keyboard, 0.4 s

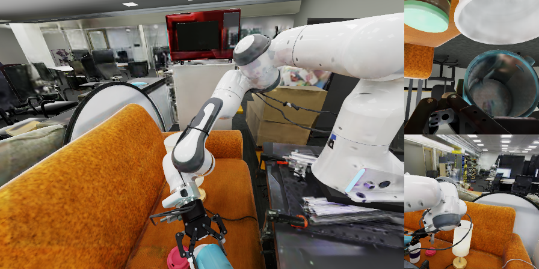R 7 508 225, 39 49 -78, 89 1 45, 80. Camera 718, -2 46 89, 100 4 0

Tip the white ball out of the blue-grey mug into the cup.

> a20 r11 w30 i5 q8 j2 x40
